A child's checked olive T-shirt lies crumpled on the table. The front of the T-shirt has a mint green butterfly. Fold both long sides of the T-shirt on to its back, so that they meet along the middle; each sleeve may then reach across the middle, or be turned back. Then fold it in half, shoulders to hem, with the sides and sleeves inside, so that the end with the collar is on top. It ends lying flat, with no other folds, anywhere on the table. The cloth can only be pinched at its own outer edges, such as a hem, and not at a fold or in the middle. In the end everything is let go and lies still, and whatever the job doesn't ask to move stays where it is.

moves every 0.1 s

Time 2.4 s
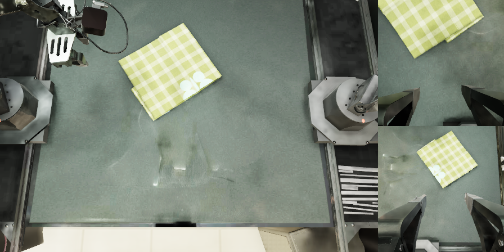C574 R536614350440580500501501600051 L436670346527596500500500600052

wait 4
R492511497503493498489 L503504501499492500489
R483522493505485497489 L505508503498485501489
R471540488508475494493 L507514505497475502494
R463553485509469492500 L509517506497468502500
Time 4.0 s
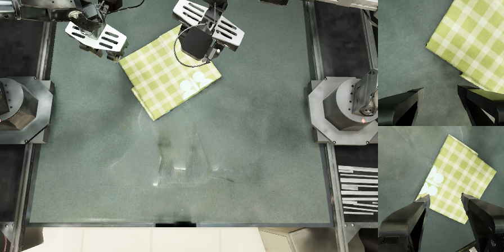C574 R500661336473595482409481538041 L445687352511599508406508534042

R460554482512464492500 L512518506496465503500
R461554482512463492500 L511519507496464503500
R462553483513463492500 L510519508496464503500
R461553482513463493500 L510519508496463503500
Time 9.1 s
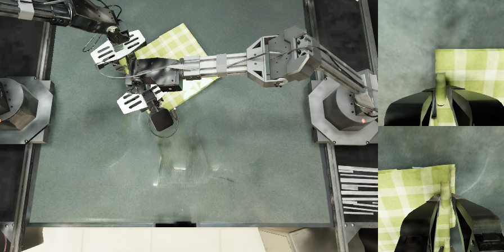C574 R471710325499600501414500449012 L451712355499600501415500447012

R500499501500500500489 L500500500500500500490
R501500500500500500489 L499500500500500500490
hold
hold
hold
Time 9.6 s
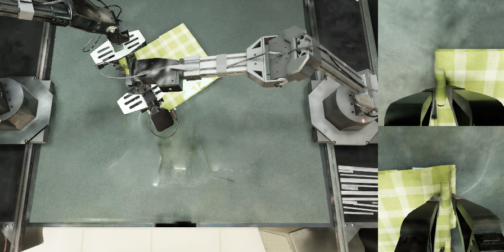C574 R471710325500600501414500449012 L451712354499600501415500447012

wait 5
R499498500
R499498501
R499498500
R498498500
R499498501
R499498500500500500514
R499498500500500500511
R499498501500500500508
hold
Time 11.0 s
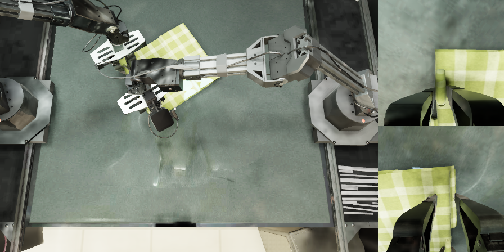C574 R471710325500600501414500449021 L451712354499600501415500447012

hold
hold
R500500500
R499497501
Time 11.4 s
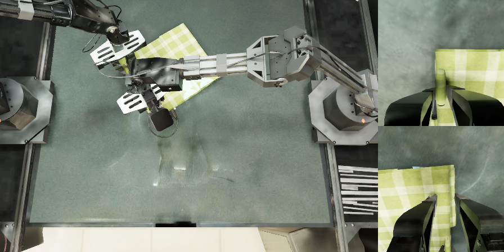C574 R471709325500600501414500449021 L451712354499600501415500447012

hold
hold
hold
hold
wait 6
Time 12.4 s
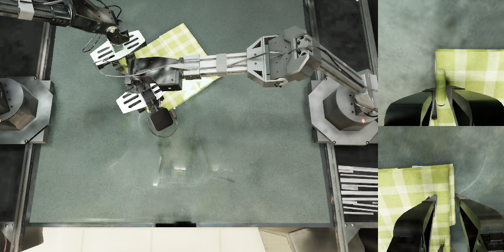C574 R471709325500600500414500449021 L451712354499600501415500447012

R501501500500500500478
R501501500500500500478
R500501500500500500489
R501502500500500500489
R501501500500500500489
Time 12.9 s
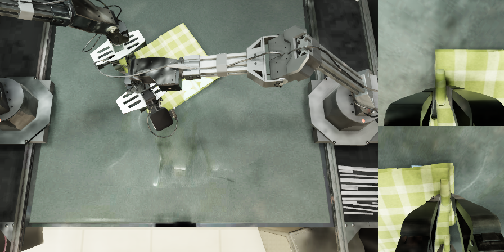C574 R470709325499600500414500449011 L451712354499600501415500447012

R502502499
hold
hold
hold
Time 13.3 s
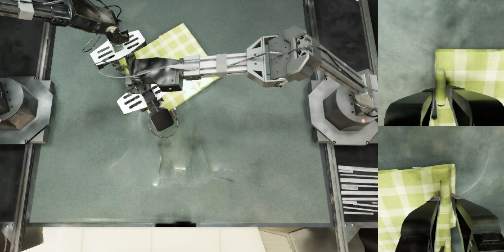C574 R471710325500600500414500449011 L451712354499600501415500447012

R500498500
R499497500
R499497500
R499498500
R499498500
hold
R499497500
R499498500
hold
R499498500
R499482499 L500484500499501501490
R498467499499501502490 L501467500499502502490
R496446498498503504490 L504445501498504502490
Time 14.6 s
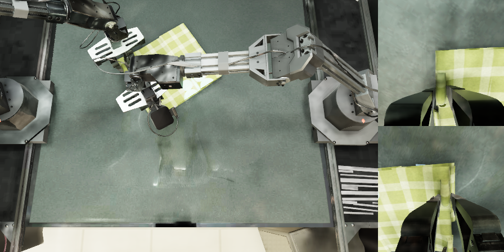C574 R471706324500600500414500449011 L450708354497600500415498448012

R495433496497505506490 L506432501498505503490
R494426493496509507490 L509425500496508504490
R492423492495511507490 L510425498495511505490
R492426491492512510490 L511430496494513505490
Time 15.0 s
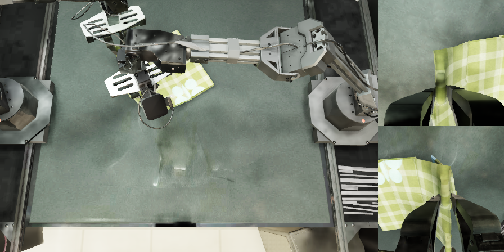C574 R469679322491600495409490459011 L452681354490599495410489457012

R493432490490513513490 L511435496494513504490
R492438491488513516490 L511443496493512503490
R492441494487512518490 L510451496493511502490
R493448496487511516490 L509459496492510502490
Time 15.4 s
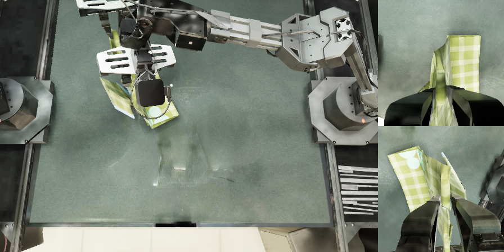C574 R466657318471594484409468475011 L454662353485598488406482472012

R494455497488511513490 L509463496492509501490
R495461498489509511490 L508466497492507500490
R495464498490508510490 L507468498493506499490
R495464499490508509490 L507469499494505499490
